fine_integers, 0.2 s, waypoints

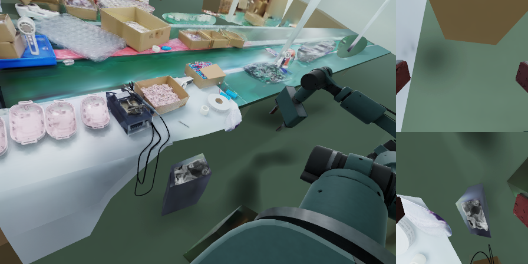R 364 -834 159, 9 -18 -98, -80 57 -18, 86. L 512 396 -186, 55 -1 -84, -1 -100 0, 86. Base. Head -47 55. Camera 290 -38 641, 32 -62 -72, -68 -68 28
36368,-83409,15921,-14142,27855,-3118,8600,51232,39627,-18614,30060,-218,8945,8600,0,0,0,-8222,9627

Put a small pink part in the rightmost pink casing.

36377,-83409,15922,-14153,27825,-3139,8600,51243,39674,-18621,30066,-215,8946,8600,2052,198,380,-8220,9631
